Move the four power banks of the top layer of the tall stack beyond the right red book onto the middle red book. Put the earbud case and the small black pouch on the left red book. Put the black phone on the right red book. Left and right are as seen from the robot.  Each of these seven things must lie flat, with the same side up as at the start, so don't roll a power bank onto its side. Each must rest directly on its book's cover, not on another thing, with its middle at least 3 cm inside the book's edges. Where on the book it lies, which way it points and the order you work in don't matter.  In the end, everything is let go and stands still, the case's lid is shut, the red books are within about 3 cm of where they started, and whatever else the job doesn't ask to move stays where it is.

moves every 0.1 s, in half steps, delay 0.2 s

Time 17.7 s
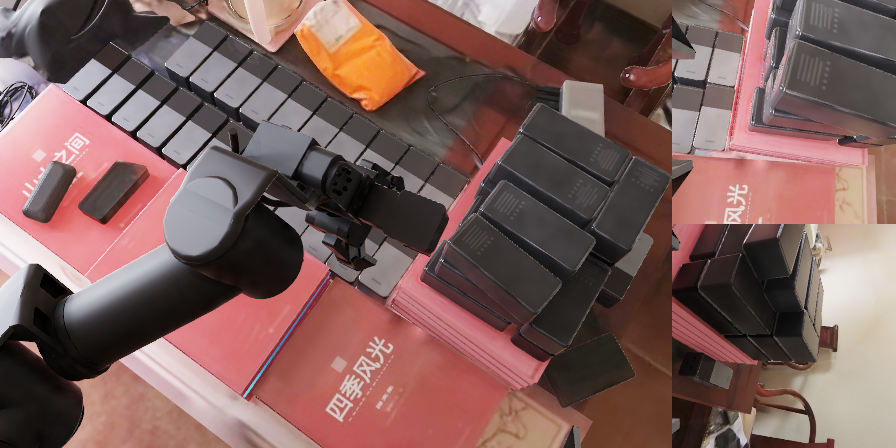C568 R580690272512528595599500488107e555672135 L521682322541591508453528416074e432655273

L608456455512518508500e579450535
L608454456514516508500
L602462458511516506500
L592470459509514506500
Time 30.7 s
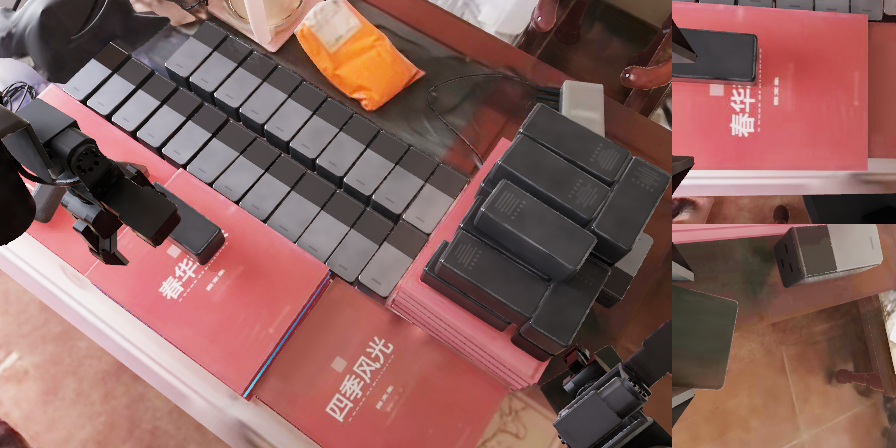C568 R591734285535587535570500429076e577686184 L437703328514598490443500418069e392629260

R395486423500452498490
R379488450498452500490
R375488473498456500490
R372482511500464502490
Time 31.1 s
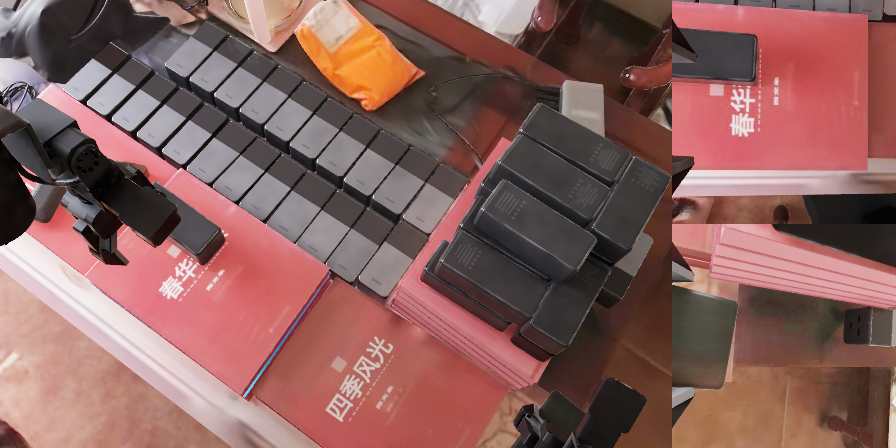C568 R569731270522587545590499457076e580685171 L437703328514598490443500418069e392629260

R376478536502472502490
R384482557502482502490e438524574
R394490566502488500490e433520581
R431512547502494502490
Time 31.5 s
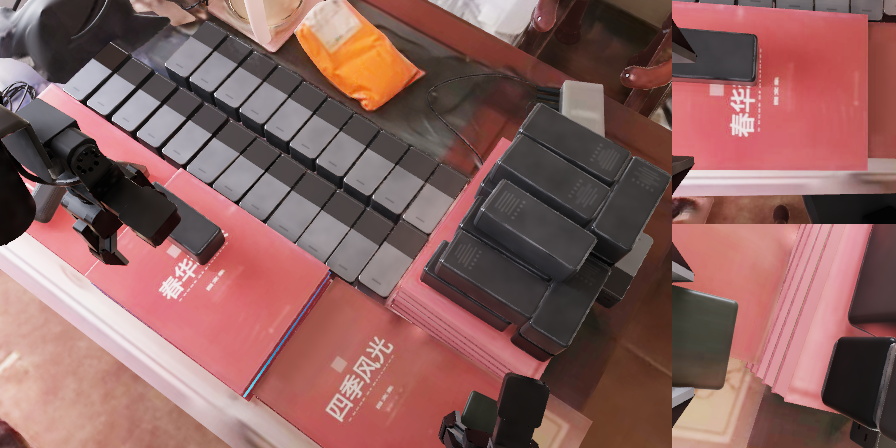C568 R545728275513587548597499476076e575687177 L437703328514598490443500418069e392629260

R470530524
R493536505
R496530501
R500516500500500500515e524496508
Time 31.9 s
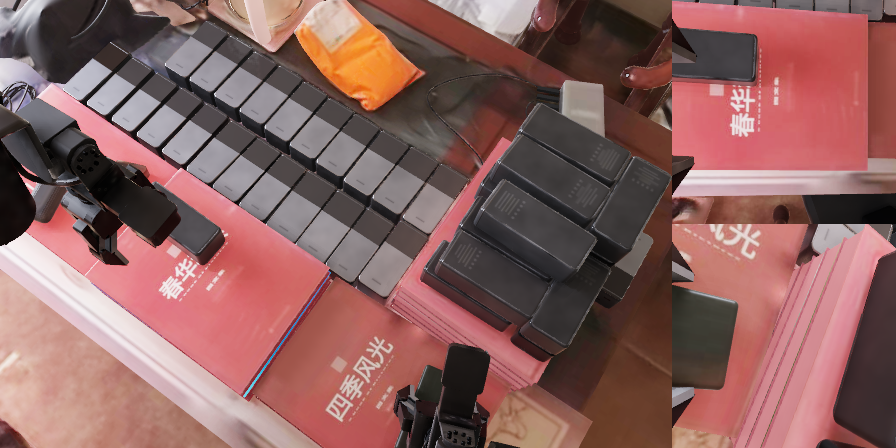C568 R535733282511586549598500478076e569688185 L437703328514598490443500418069e392629260

R500506498498500500515e524494510
R501480508500498498513
R502464512
R502470512
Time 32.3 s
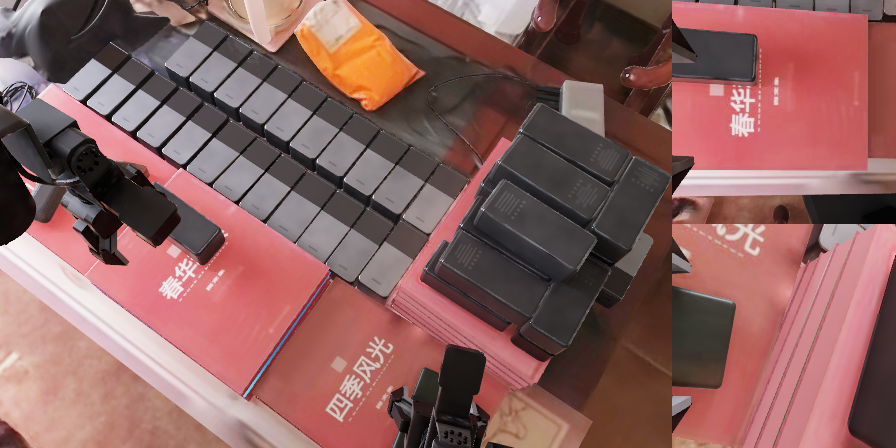C568 R536734281511587548598499478090e572688186 L437703328514598490443500418069e392629260

R501488508
hold
hold
hold
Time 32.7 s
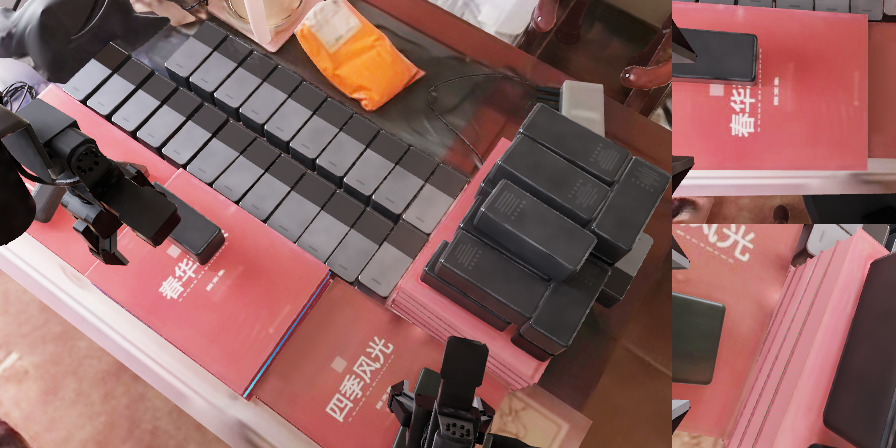C568 R536730283511587549598500479090e572688188 L437703328514598490443500418069e392629260

hold
R502470502509486494484
R503438504518472489484
R504402513528454485489
R506382521531444482500
R519374539533442482500
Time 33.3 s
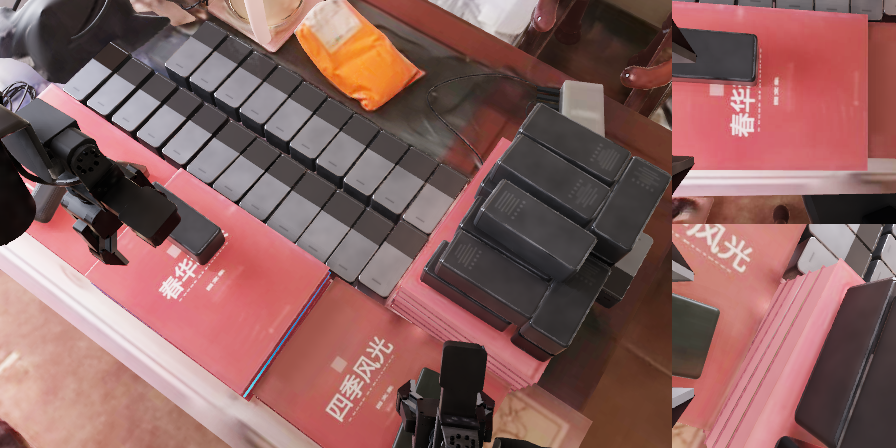C568 R536719284505580560600495498075e581684190 L437703328514598490443500417069e392629260

R523376551532442484500
R540382564525446483500
R545390569522450484500
R556398575518458487500
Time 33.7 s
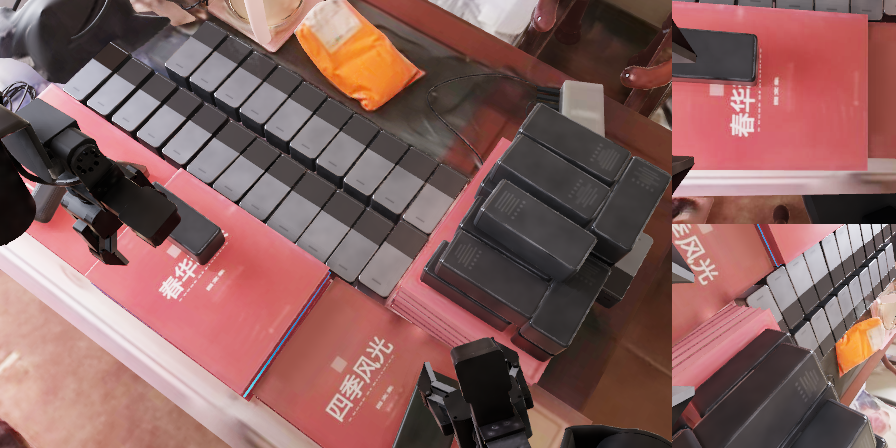C568 R539695293483567572590482539075e601671199 L437703328514598490443500417069e392629260

R556408575512460488500
R567418580508464486500
R575422578506468487500
R580436575501470486500
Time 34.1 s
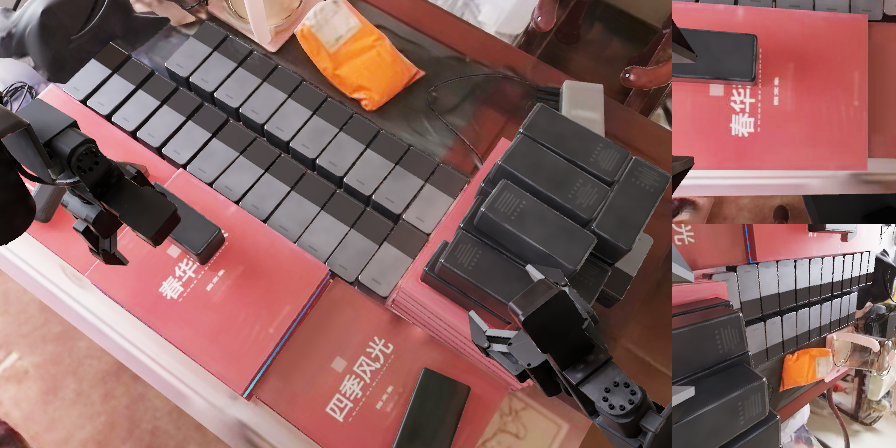C568 R550677308465563569572471563075e617650208 L437703328514598490443500418069e392629260

R580448571500472486500
R547488547499484492500
R516524524
R496530503
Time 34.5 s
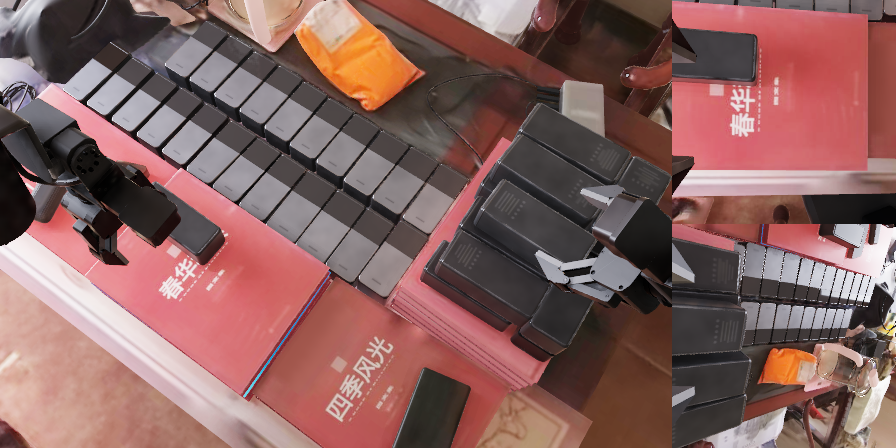C568 R564666322458565563557465575075e622637212 L437703328514598490443500418069e392629260

R498514498
hold
hold
R498520500
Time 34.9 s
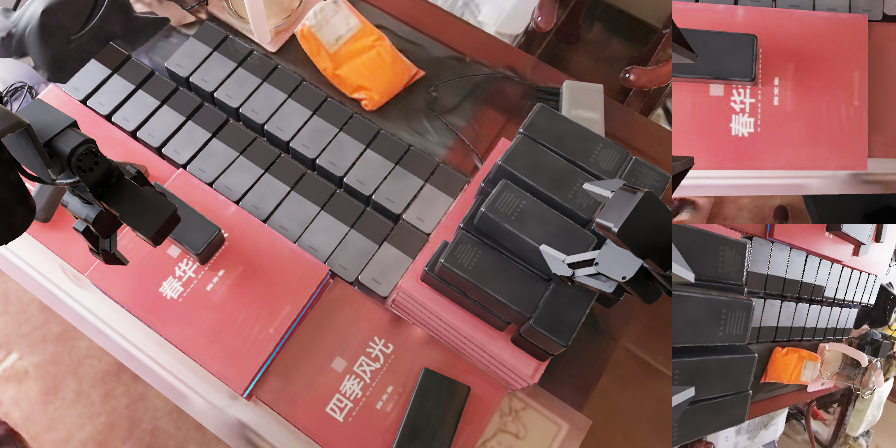C568 R563670322457566561556466576075e621638213 L437703328514598490443500418069e392629260

R498538500500502498500
R498550498
R496550499498502500500
R498550498
R497550496
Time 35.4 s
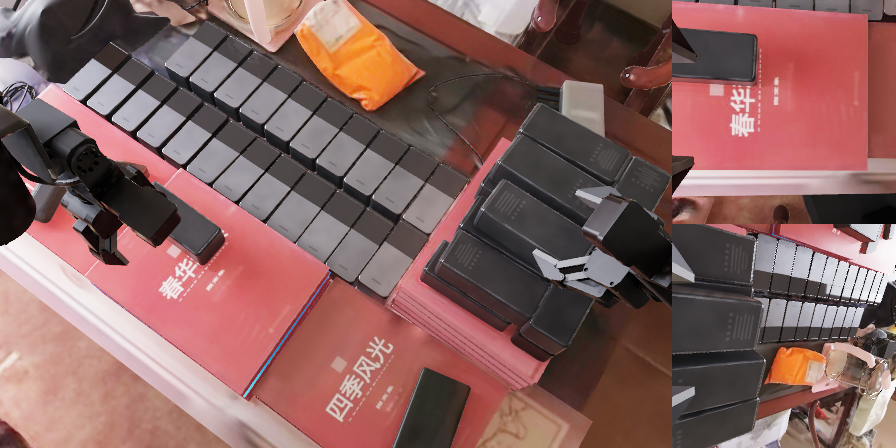C568 R563677323459566563557465574075e621640212 L437703328514598490443500418069e392629260

R497530492
R492512487
R489502486
R492502487
